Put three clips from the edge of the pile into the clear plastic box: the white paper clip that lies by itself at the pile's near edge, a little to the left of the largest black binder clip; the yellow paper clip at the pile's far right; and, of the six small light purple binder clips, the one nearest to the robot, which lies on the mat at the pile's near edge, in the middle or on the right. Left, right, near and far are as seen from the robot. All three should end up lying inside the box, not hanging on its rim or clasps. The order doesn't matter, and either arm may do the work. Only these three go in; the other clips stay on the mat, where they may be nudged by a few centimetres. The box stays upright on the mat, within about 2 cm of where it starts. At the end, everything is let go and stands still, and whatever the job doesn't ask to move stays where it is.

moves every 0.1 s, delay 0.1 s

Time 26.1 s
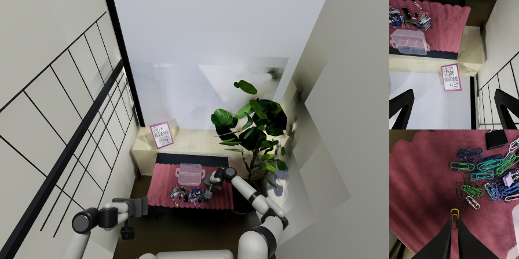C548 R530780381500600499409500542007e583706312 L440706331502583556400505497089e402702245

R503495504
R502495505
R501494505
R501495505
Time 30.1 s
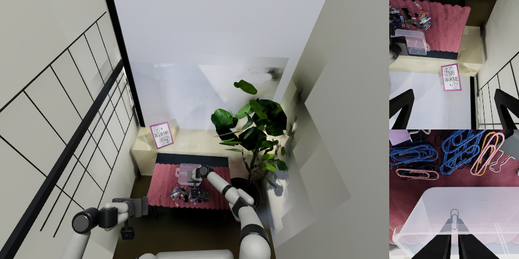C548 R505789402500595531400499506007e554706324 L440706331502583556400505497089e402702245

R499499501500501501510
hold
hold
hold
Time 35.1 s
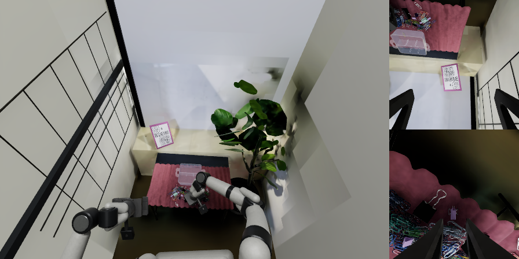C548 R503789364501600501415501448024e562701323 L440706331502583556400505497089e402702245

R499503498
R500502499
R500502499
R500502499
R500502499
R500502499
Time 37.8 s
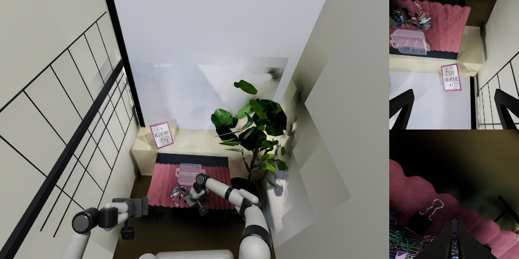C548 R503793363500600500415500448005e561703323 L440706331502583556400505497089e402702245

R501500500500500500495
R501500500500500500495
R501498500
R501496500
R501488501
R503481501
R501467506
R500458508
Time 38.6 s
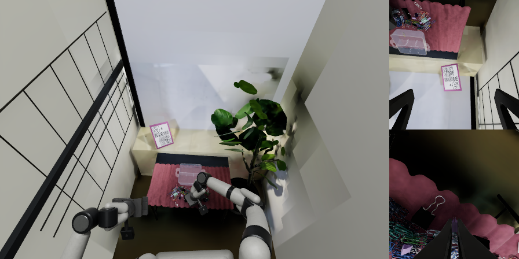C548 R503788363499600499414499449005e562700323 L440706331502583556400505497089e402702245

R501471506
R502489503
R502500498
R502501498
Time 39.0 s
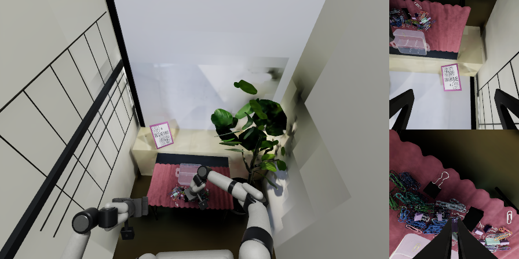C548 R503778366499600500414499449005e563694324 L440706331502583556400505497089e402702245

R502501498
R502501498
R501501499
R500500499
hold
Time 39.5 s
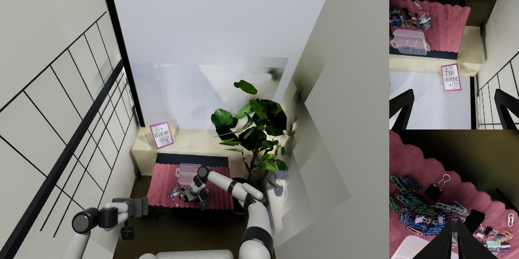C548 R503779365500600500414500449005e563694324 L440706331502583556400505497089e402702245

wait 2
R498500505502502500495e499500500
R494500518505508502495e498502501
R489500535510516504495e495504501
R487499548513523505495e493506502
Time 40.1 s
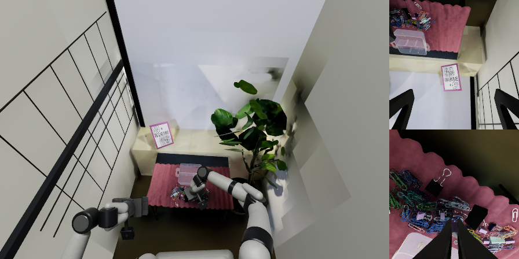C548 R502779369499600504411501454005e563694324 L440706331502583556400505497089e402702245

R491496557514527505495e491506503
R496495556513527505495e490506503
R501495549512525504495e491506502
R504496538509521503495e493505501
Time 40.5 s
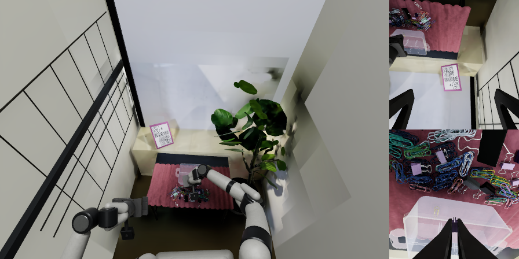C548 R499778390497597524401499489005e560697325 L440706331502583556400505497089e402702245

R503497523505514502495e495504501
R501498510502506501495e497502501
R500499504
R500499503
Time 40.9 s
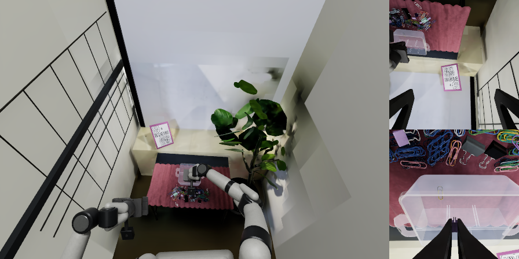C548 R499777397499595531400498504005e559698325 L440706331502583556400505497089e402702245

R500499503
R500499503
R500499503
R500499502
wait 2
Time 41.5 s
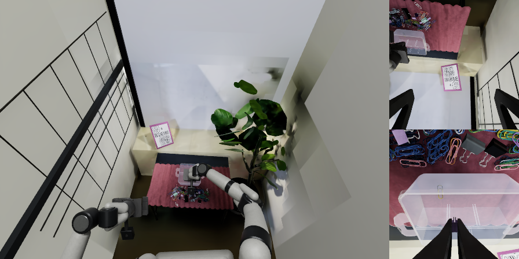C548 R499777398499595531400498505005e558698325 L440706331502583556400505497089e402702245

hold
R500514506
R500528511
R498524505
R493517500
R493514504
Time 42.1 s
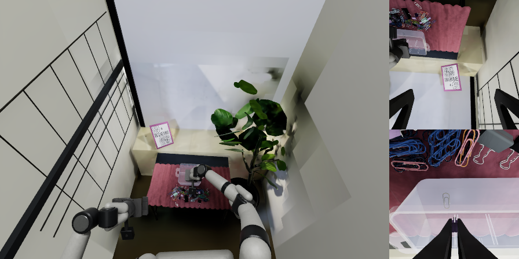C548 R501786401501595531400499507005e553701326 L440706331502583556400505497089e402702245

R495511504
R496507499
R496504498499499501514
R498501499500499500513
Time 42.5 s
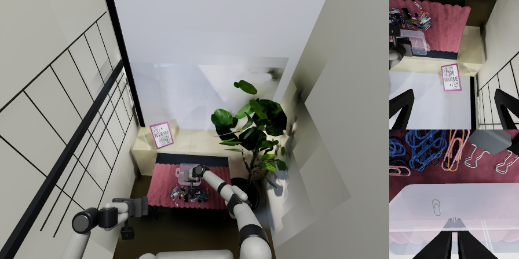C548 R500789403500595531400498507006e548702326 L440706331502583556400505497089e402702245

R499500499500499500511
hold
hold
hold
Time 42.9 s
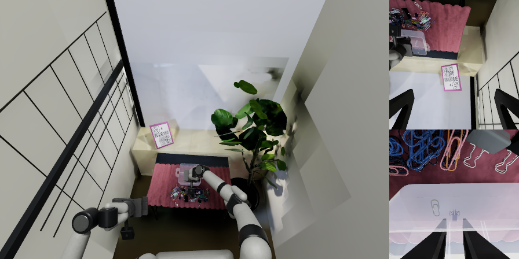C548 R500789403500595531400498507017e548702326 L440706331502583556400505497089e402702245

R499494499
R500487500
R500479499
R503471501
R503462498501500499510
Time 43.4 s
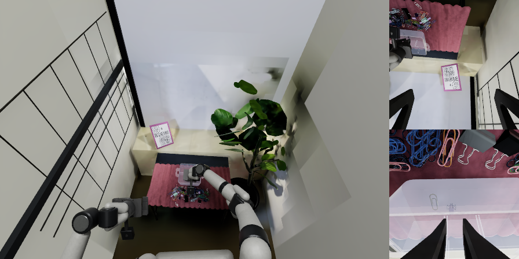C548 R499784402498595530400496506017e551700326 L440706331502583556400505497089e402702245

R504458494501500499510
R505475496500500499505
R507491501
R505500500
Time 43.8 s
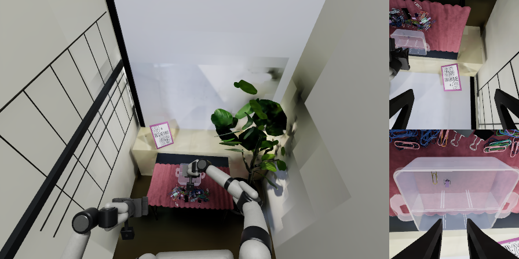C548 R498771401497595531400495505026e558695326 L440706331502583556400505497089e402702245

R505502500
R505502500
R504502500
R503502500
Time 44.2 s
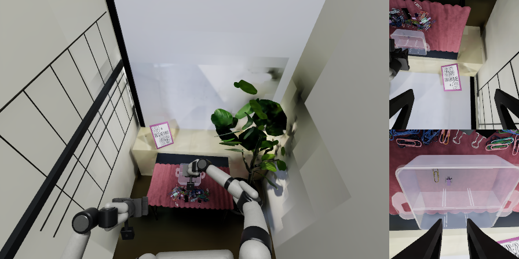C548 R498771401498595532400496505026e558695326 L440706331502583556400505497089e402702245

R502501500
hold
hold
R492507489497497499500e496502500
R471523461490487497500e485508501
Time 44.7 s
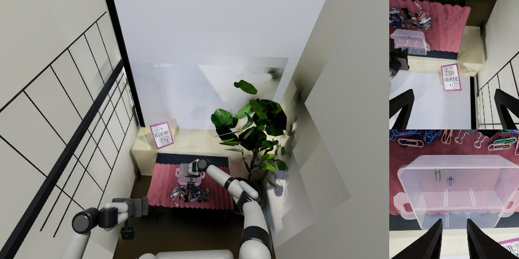C548 R499771401499595531400497505026e557695326 L440706331502583556400505497089e402702245

R447537428482476496500e472515501
R432538409478470497500e463518501
R440526416481473498500e464515499
R462512446489482499500e476508499
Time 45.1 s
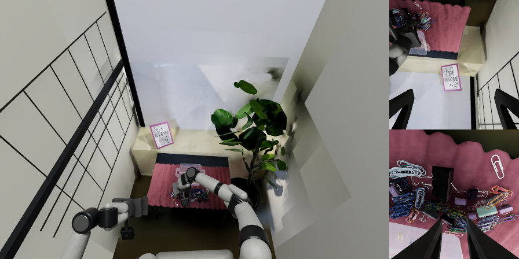C548 R483785373500600507404502474026e548700326 L440706331502583556400505497089e402702245

R482502478495492501500e489503500
R497500497
hold
R497497501
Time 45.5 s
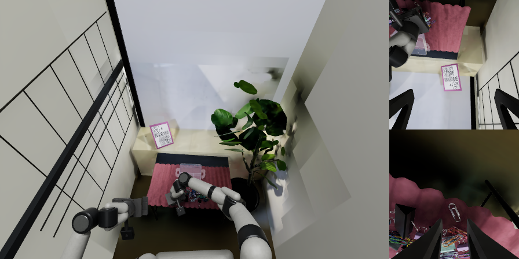C548 R477788362501600500407501463026e543702326 L440706331502583556400505497089e402702245

R497497501
R497497501
R497498500
R498499500
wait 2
R499501500
R499503500
R499505500
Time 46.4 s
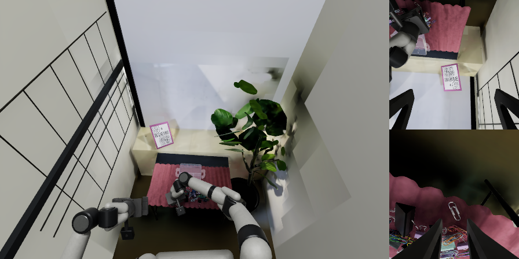C548 R477788363501600500407501463026e543702326 L440706331502583556400505497089e402702245

R499506500
R498507498
R498506498
R498505499
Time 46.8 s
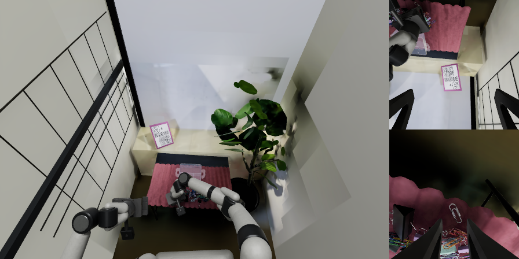C548 R477789363501600500407501463026e542703326 L440706331502583556400505497089e402702245

R499505500
R499503499
R498502499
R498501499
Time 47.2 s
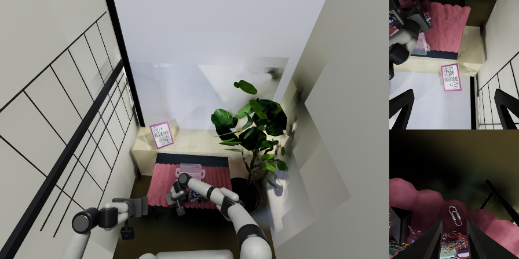C548 R477791363501600500407501463026e541703325 L440706331502583556400505497089e402702245

R498501499
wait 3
R500502500
R501504500
R501504500
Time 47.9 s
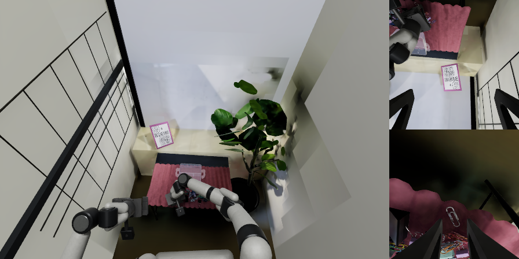C548 R476791363501600500407500463026e541704325 L440706331502583556400505497089e402702245

R501504500
R500503500
R499503500
R499503500
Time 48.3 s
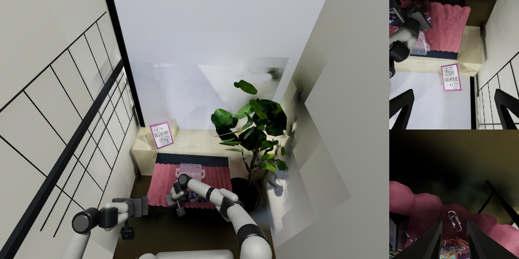C548 R477793363501600500407501463026e540704325 L440706331502583556400505497089e402702245

R500503500
R500503499
R500503499
R501503499
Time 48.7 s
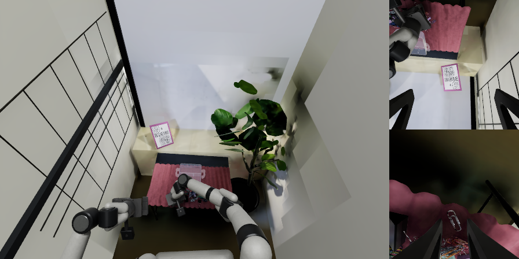C548 R476793363501600500407500462026e540704325 L440706331502583556400505497089e402702245

R501503498
R501503498
R500503498
R500503498
R501503498
R501504497
R501504496
R501504496500500500480
R501504497500501500480
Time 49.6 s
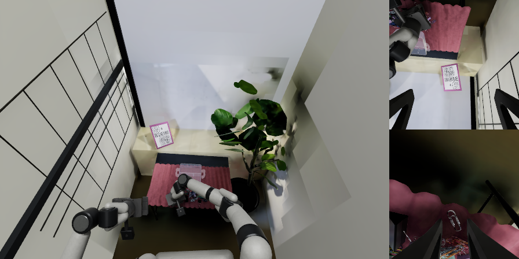C548 R476793363500600500407500462020e540704325 L440706331502583556400505497089e402702245

R504504499500501499492
R505504500
R504503499
R504503499
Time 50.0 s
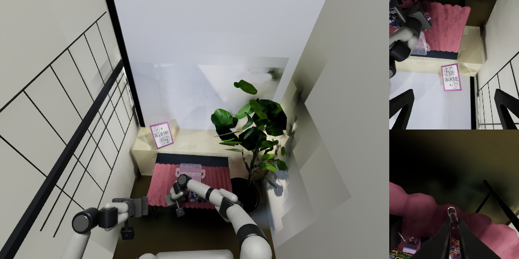C548 R475793362499600500407499463008e540705325 L440706331502583556400505497089e402702245

R503501499
R503498499
R503490500
R505483501
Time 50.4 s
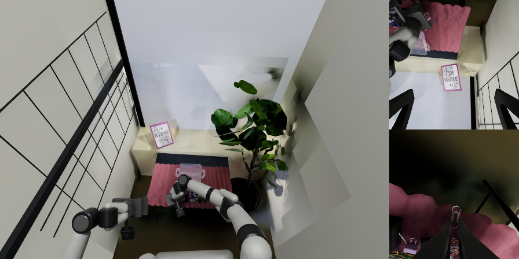C548 R476793362499600499407499463007e541704325 L440706331502583556400505497089e402702245

R503466505
R501449510
R501463510
R501486507
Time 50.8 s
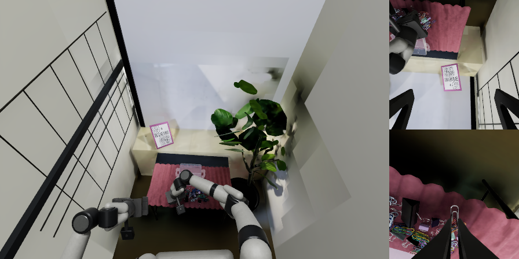C548 R477780363499600498407499463006e545700326 L440706331502583556400505497089e402702245

R501499501
hold
hold
hold
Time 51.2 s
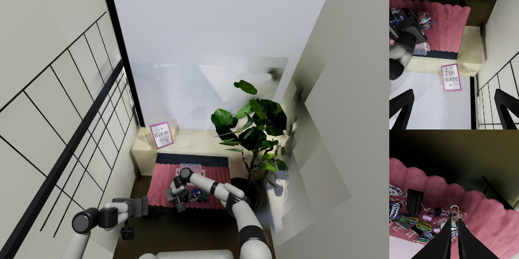C548 R477779363499600499407499463006e546698327 L440706331502583556400505497089e402702245

hold
hold
hold
R503500510503503500500e501500500
R513501536508514502500e508501500
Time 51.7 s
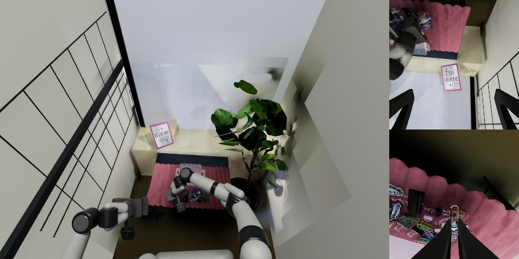C548 R477779364500600500407500464006e547698327 L440706331502583556400505497089e402702245

R527499565515525504500e516502499
R542495582520530506500e522503498
R547494575519527505500e522503497
R537496549513518504500e515503497
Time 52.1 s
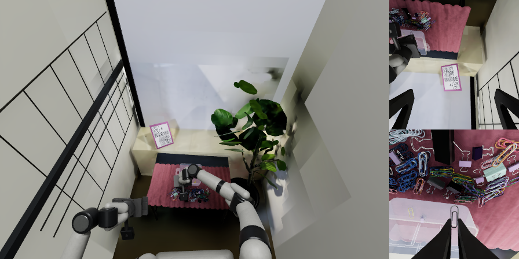C548 R489778390500597523400501496006e551698327 L440706331502583556400505497089e402702245

R514498519505507503500e507501499
R501499504
R497499500
R496498501
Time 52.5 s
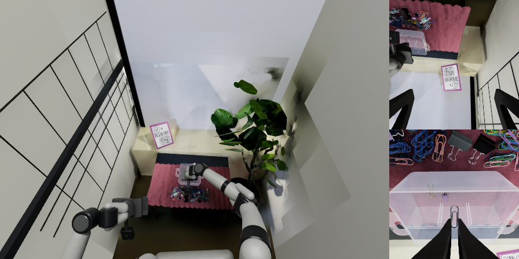C548 R496777399501595531400499507006e555698326 L440706331502583556400505497089e402702245

R496499501
R496498501
R497499501
hold
hold
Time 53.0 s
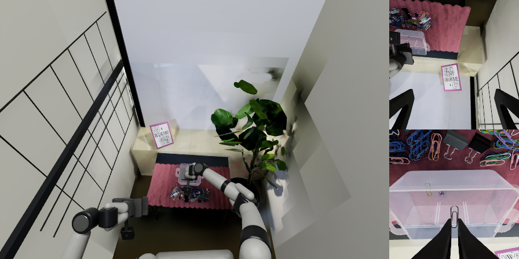C548 R495777399500595531400498507006e554699326 L440706331502583556400505497089e402702245

hold
R500510502500500500494
R498517504500500500494
R497520503500500500494
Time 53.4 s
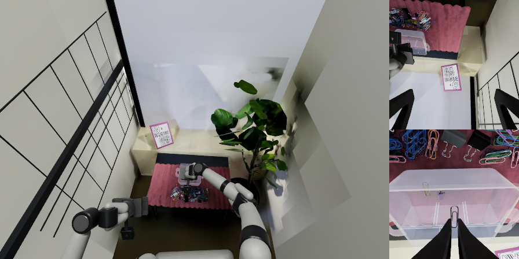C548 R495779400500595531400497508006e553699326 L440706331502583556400505497089e402702245

R495516501
R496507501
R498506501
R499506503
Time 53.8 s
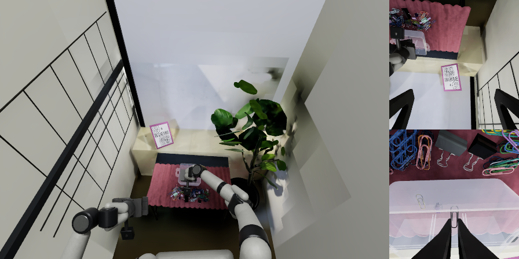C548 R494784401499595531400497508006e549701326 L440706331502583556400505497089e402702245

R500508502
R499506501
R498505500
R498504501
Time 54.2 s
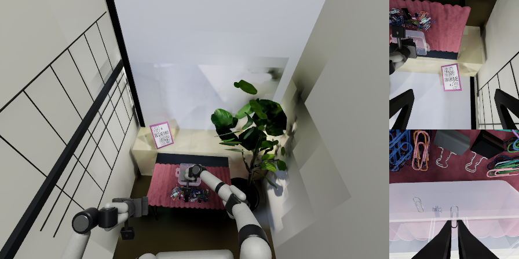C548 R494787402500595531400497508006e546702327 L440706331502583556400505497089e402702245

R499505501
R499505501
R499503500
hold
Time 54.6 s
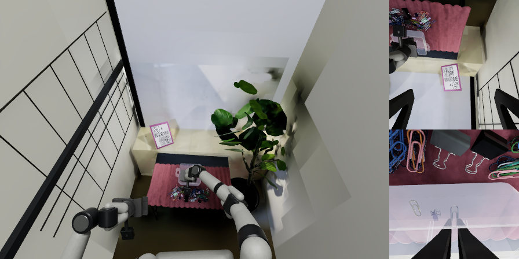C548 R494788403500595532400497508006e544702327 L440706331502583556400505497089e402702245

hold
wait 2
R500500500500499499514
R500500500500500500512
R500500500500500500510
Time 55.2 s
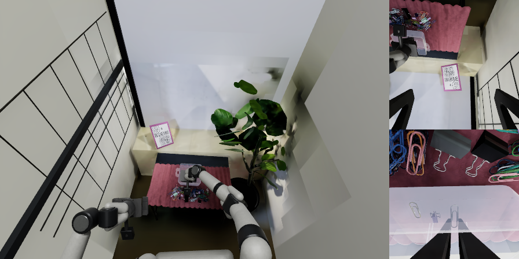C548 R494789403500595531400497507012e544702327 L440706331502583556400505497089e402702245

hold
hold
hold
R500493500
R500488500
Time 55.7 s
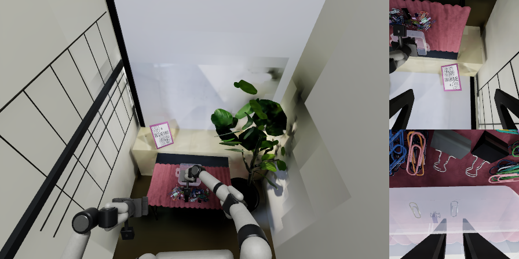C548 R494789402499595531400497507017e544702327 L440706331502583556400505497089e402702245

R501479500
R503472501
R504461498501500498523
R505455494501500498523
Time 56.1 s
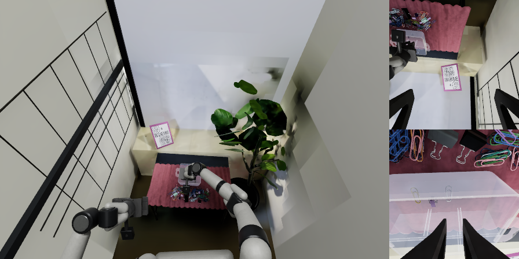C548 R493780402498595530400495507022e549699327 L440706331502583556400505497089e402702245

R506456485501500498533
R508458479501501498522
R508478485500500498511
R508494497
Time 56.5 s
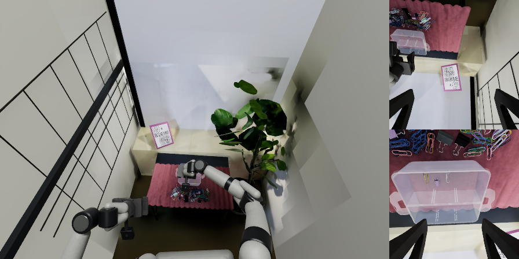C548 R492762395497595531400495506059e560693326 L440706331502583556400505497089e402702245

R506502500
R506503500
R506503500
R504503499
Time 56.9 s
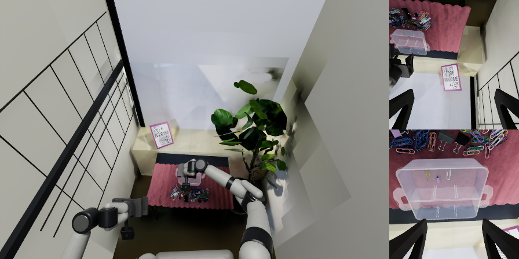C548 R492761395497595531400495506059e562692326 L440706331502583556400505497089e402702245

R503502500
hold
hold
hold
